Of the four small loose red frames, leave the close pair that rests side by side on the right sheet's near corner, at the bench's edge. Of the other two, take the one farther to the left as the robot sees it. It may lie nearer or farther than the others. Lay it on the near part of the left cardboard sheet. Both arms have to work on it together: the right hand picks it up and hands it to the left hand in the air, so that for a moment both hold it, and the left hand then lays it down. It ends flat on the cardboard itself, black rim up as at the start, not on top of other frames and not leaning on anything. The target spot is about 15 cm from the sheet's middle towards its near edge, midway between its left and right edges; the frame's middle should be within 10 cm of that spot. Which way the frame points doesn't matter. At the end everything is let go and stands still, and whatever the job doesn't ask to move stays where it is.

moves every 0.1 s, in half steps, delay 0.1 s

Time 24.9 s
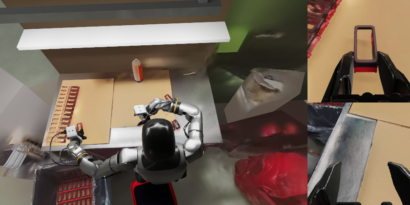C562 R471743346432569476468502595059e544702339 L384762341481557580597498525027e428721279

L499518494
L501514494495502503490
L503512494494502503490
L503510494494502501490
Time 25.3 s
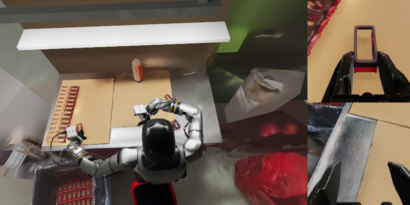C562 R471743346432569476468502595059e544702339 L383763341480557580597498526027e429721280

L505508495494502501490
L503508494
L503504496
hold
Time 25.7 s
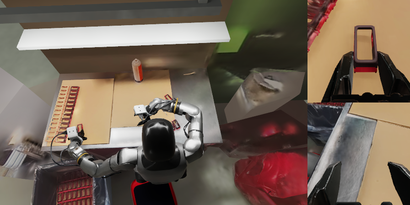C562 R471743346432569476468502595059e544702339 L384764340480559579597499525027e429721280

hold
hold
hold
L500500500500500500519
L500500502502500500519
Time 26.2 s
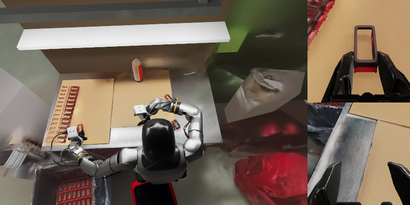C562 R471743346432569476468502595059e544702339 L384764340481559578597499525028e429721279

L504478486502500500527
L508458469500500500513
L514428458504500499506
L516406460508500497500
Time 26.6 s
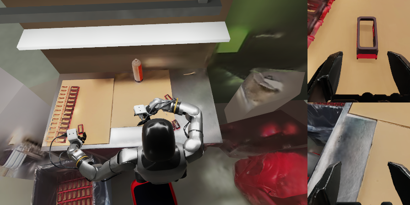C562 R471743346432569476468502595059e544702339 L384763334480562576597501525055e429719274

L511426481510500497500
L504452503510500499500
L499478510510498499500
L496490501
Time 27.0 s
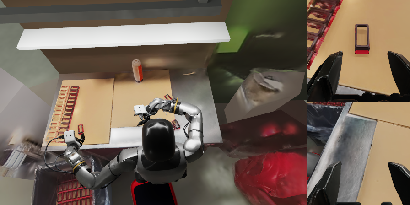C562 R471743346432569476468502595059e544702339 L386753330481560577597500524055e429715266

L498492502
L496494499
L498496500
hold
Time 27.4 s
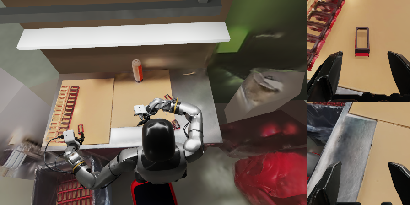C562 R471743346432569476468502595059e544702339 L386752331481559578597499524055e429715266

hold
hold
hold
hold
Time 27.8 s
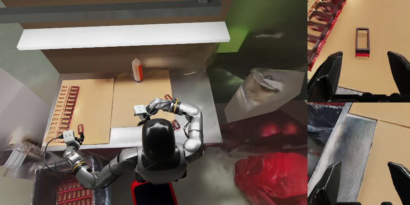C562 R471743346432569476468502595059e544702339 L386752331480559579597499525055e429715266

hold
hold
hold
hold
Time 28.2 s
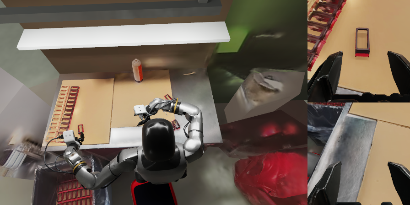C562 R471743346432569476468502595059e544702339 L386752331480559579597499525055e429715266

hold
hold
hold
hold
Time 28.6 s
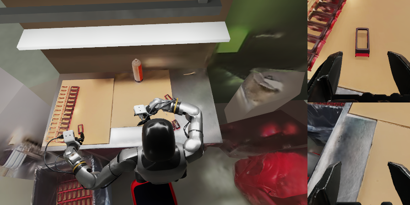C562 R471743346432569476468502595059e544702339 L386752331480559579597499525055e429715266

hold
hold
hold
hold
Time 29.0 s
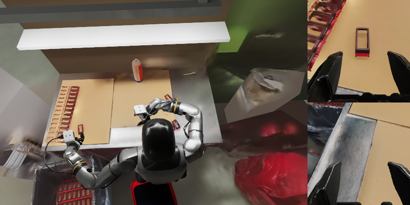C562 R471743346432569476468502595059e544702339 L386752331480559579597499525055e429715266

done
